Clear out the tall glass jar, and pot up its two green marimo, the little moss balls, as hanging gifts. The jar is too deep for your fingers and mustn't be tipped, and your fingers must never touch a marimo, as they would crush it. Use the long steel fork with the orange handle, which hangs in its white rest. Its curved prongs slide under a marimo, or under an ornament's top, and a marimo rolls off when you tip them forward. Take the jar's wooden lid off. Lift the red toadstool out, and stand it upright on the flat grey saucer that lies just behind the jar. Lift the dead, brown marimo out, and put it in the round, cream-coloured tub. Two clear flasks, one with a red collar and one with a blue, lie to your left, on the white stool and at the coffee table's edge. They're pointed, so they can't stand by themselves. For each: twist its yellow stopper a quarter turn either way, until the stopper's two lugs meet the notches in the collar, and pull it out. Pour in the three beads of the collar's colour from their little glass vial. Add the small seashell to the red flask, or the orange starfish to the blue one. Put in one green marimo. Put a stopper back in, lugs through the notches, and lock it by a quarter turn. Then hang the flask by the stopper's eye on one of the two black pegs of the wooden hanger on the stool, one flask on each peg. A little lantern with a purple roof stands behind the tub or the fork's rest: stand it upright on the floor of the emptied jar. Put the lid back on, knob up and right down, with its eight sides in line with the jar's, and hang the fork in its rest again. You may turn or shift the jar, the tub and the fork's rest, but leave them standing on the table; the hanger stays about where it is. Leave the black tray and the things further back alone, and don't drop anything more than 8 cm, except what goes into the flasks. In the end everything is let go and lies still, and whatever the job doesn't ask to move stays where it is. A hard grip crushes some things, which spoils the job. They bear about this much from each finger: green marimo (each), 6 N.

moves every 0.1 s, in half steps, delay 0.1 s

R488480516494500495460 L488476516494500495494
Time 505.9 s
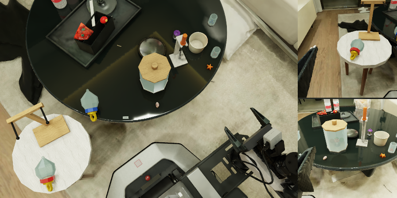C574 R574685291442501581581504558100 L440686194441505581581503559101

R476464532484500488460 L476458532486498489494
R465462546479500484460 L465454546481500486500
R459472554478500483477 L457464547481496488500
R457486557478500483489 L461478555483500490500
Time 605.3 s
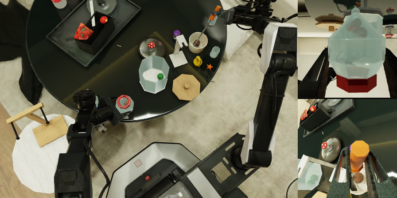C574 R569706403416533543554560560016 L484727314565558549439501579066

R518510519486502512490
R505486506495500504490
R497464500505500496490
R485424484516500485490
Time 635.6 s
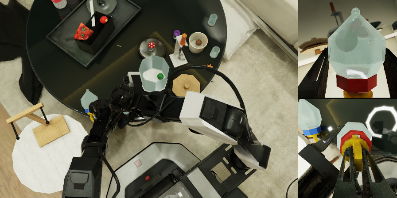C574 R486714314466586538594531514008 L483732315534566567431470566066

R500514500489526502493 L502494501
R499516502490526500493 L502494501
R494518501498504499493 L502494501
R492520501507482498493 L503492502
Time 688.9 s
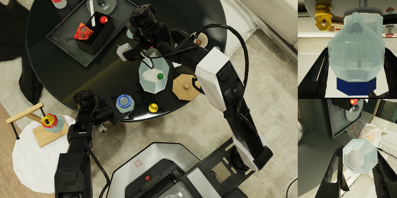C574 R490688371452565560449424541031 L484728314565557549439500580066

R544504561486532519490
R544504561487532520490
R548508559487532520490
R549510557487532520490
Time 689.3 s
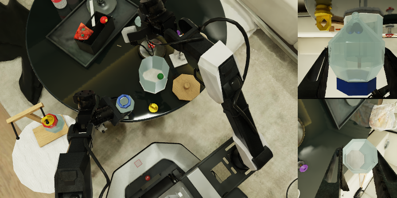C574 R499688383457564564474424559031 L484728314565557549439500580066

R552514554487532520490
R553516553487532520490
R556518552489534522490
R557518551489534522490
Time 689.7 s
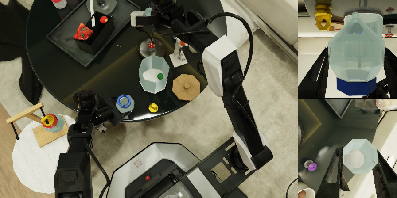C574 R508691393462565566500428570031 L484728314565557549439500580066

R559522547489532522490
R562524547489532522490
R563526545490532523490
R565530544490532523490
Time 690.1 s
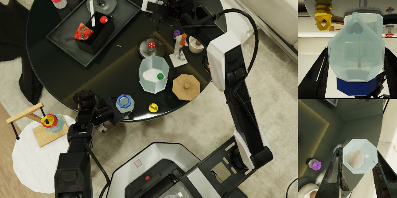C574 R519694402467564570527436572031 L484728314565557549439500580066

R567534538490532523490
R568536536490532523490
R567538533490532520490
R569536532492532521490
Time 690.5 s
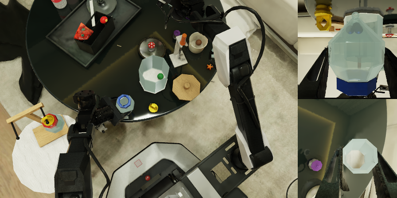C574 R530700409473564572552447567031 L484728314565557549439500580066

R568538529492530521490
R569542527492530521490
R571542526494530521490
R569544522494528521490
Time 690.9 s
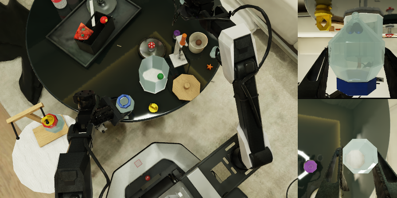C574 R542706415478563574573460556031 L484728314565557549439500580066

R568546519493528520490
R568546519493528520490
R568548516494528521490
R568550513494526521490
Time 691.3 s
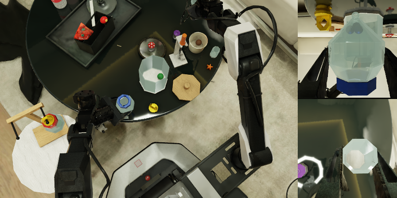C574 R553713419483563575585472544031 L484728314565557549439500580066

R568552509496526519490
R567552508497526518490
R564556505495524516490
R562558504495522516490
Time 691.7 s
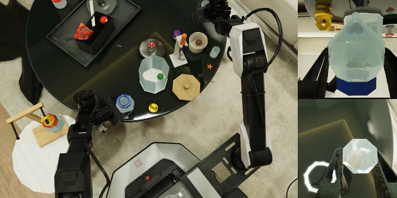C574 R566723421488563577596487526031 L484728314565557549439500580066

R560562503497522518490
R557560501496520515490
R540544497496512509490
R521540498498506506490
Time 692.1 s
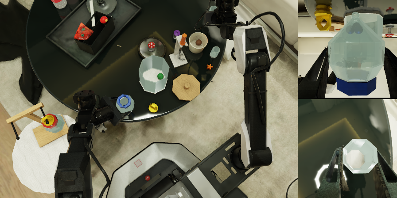C574 R576733422492564577599497513031 L484728314565557549439500580066

R512536501
R508538499500504503490
R508538496
R508526496
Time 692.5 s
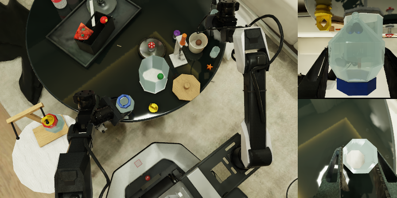C574 R578738422492563577599500511031 L484728314565557549439500580066

R508520499
R507516500
R504518501
R503518500
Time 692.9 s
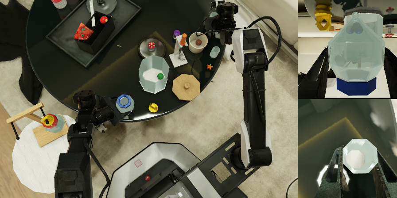C574 R579742422492563577599500510031 L484728314565557549439500580066

R504516498
R503512500
R503512500
R503508500499502502520
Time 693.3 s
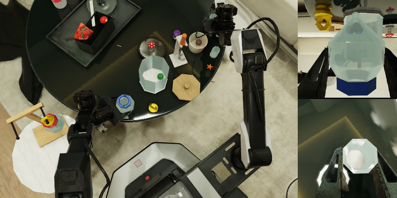C574 R579745422492563577599500510031 L484728314565557549439500580066

R503504500499502502520
R503504500500500500515
R504502501
R503504500
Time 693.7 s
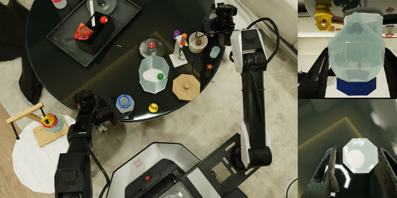C574 R579745422492563577600501510049 L484728314565557549439500580066

R503502500
hold
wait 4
R501454496498500499500
R500408490
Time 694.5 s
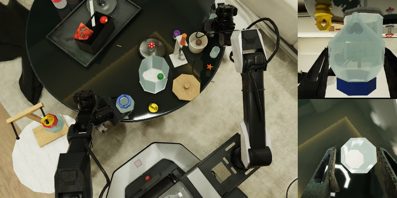C574 R579745422492563577600500510049 L484728314565557549439500580066

R498394473497500500493
R497406458496498499493
R495442436488496499495
R494462428486496499500
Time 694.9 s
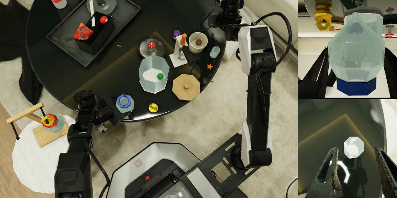C574 R579730416492567574599500510043 L484728314565557549439500580066

R493468427484496498500
R490470427485496496500
R485472426485496496500
R488478423482496497500
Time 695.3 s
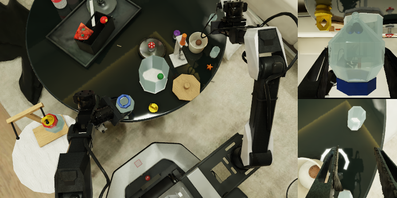C574 R579726402492575566599500512043 L484728314565557549439500580066

R488484423481494498500
R488488423481494498500
R485498424480494497500
R483504422478494496500
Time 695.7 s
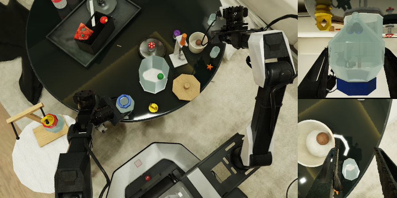C574 R577725387492583555599500515043 L484728314565557549439500580066

R484514425478494496500
R484522428476494495500
R488516456485496496500
R489520464487496498500
